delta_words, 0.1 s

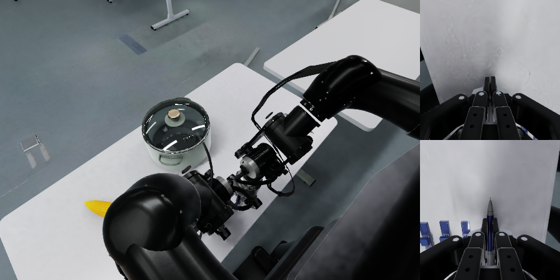R 102 710 242, -3 100 -2, 65 0 -76, 9. L 7 708 158, 0 100 -1, -65 1 76, 5. Camera 725, 0 83 56, 100 0 0

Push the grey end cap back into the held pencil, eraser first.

R tipaway 0 close 9 L right 3 away 4 tipaway 0 close 5
